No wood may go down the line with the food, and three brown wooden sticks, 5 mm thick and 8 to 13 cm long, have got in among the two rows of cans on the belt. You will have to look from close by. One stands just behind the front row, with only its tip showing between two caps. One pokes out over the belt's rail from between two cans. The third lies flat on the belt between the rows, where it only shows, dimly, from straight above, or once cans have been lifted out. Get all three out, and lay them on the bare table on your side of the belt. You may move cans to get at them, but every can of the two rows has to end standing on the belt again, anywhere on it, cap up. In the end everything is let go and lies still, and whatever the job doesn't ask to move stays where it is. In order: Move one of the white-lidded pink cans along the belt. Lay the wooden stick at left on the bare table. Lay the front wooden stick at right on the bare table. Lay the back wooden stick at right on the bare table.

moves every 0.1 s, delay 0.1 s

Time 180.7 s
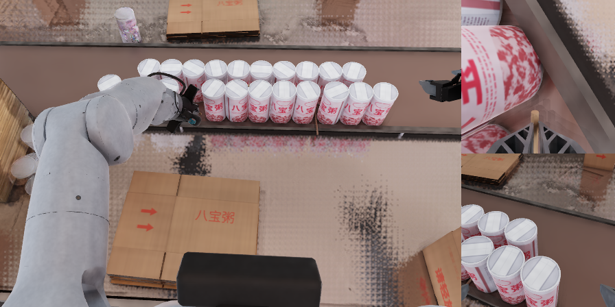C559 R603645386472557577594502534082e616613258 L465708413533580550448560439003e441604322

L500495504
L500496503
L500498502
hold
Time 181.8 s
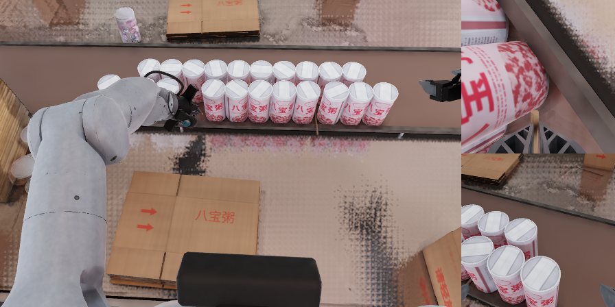C559 R603645386472557577594502534082e616613258 L466706411544576547442564450003e439603322

L496497469500508500500
L494498465
L497498469
L486499474498499501500
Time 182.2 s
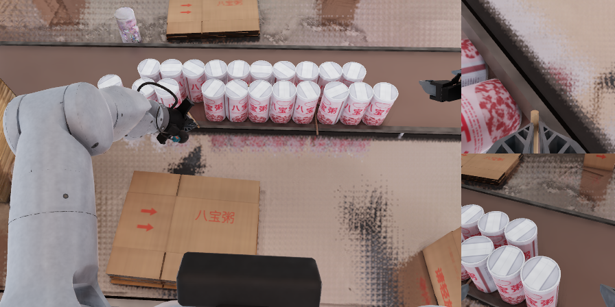C559 R603645386472557577594502534082e616613258 L465706399548576544438565456003e436595321

L475500477498497502500
L473500480498496502500e480487492
L472500486498495501500e478492492
L469500492499494500500
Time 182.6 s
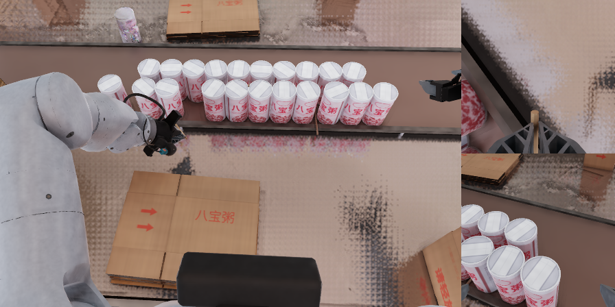C559 R603645386472557577594502534082e616613258 L455706390545578543438562452003e430589319

L465501493499494501500
L463502493498494502500
L464502493499494502500
L464502493499494501500
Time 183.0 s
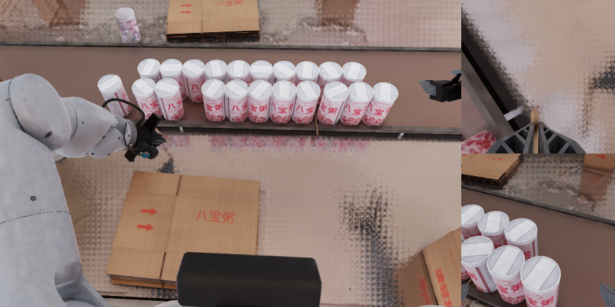C559 R603645386472557577594502534082e616613258 L442707388539580546441560446003e424588317

L464502492498494501500
L463501493499493501500
L464501494499493501500e480501490
L463502493499494502500e480502489
